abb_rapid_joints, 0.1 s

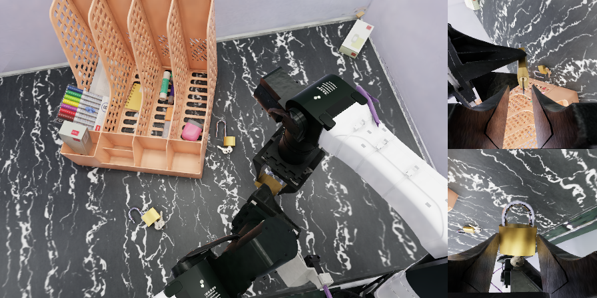R joints 24 105 97 -83 -5 76, 277 -126 152, -6 6 -100, -79 -61 1, 48. L joints -67 94 70 -15 -12 79, 244 -97 178, 48 -61 -63, -40 49 -78, 27. Camera 146 -3 753, 34 -6 -94, -20 -98 -1
T_ROB_R: MoveAbsJ [24.0,105.3,96.5,-83.1,-5.2,75.9], vmax, fine, tool0;
T_ROB_R: g_MoveTo 47.6;
T_ROB_L: MoveAbsJ [-67.2,94.1,69.6,-14.9,-12.4,79.4], vmax, fine, tool0;
T_ROB_L: g_MoveTo 26.8;

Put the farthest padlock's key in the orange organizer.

T_ROB_R: MoveAbsJ [24.0,105.3,96.5,-83.0,-5.2,75.9], vmax, fine, tool0;
T_ROB_R: g_MoveTo 2.0;
T_ROB_L: MoveAbsJ [-67.2,94.0,69.3,-15.2,-12.4,80.0], vmax, fine, tool0;
T_ROB_L: g_MoveTo 26.3;
